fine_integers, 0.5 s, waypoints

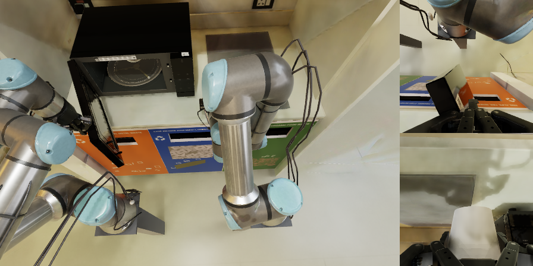R 502 -117 92, 91 2 -42, -2 100 0, 76. L 239 359 274, 9 0 -100, -2 100 0, 0. Camera -131 -36 921, 47 -1 -88, -4 -100 -2
50205,-11671,9196,-174,20050,104,7645,23869,35934,27402,-344,30530,-31,14

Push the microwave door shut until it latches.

54683,-21143,7694,-241,20033,30,3641,34433,19351,26910,-333,29465,-55,5
